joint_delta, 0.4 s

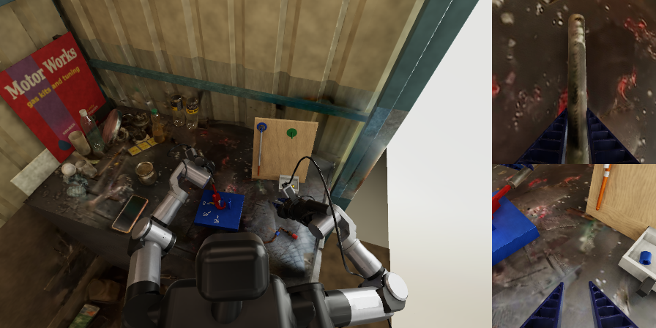R joints -15 -68 1 -124 -72 50 -88, 459 -213 63, 68 50 -54, 58 -81 -2, 30. L joints -78 27 -33 -56 35 69 28, 671 101 47, 69 -5 -72, 30 -89 34, 22. Camera -115 -40 1040, 63 -4 -78, -6 -100 0

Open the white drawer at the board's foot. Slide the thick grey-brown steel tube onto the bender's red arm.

R481501509575332497275501 L501501500495499502498478
